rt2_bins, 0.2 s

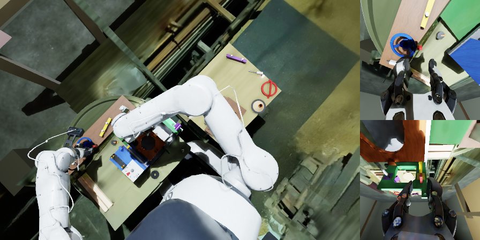R 403 -110 210, -2 -24 -97, 100 1 -2, 35. L 550 219 167, 8 -12 -99, -79 -61 1, 44. Camera 231 -151 1132, 7 -8 -99, -73 -68 0

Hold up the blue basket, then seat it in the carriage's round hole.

0 113 137 139 134 127 127 94 128 128 128 128 128 128 166
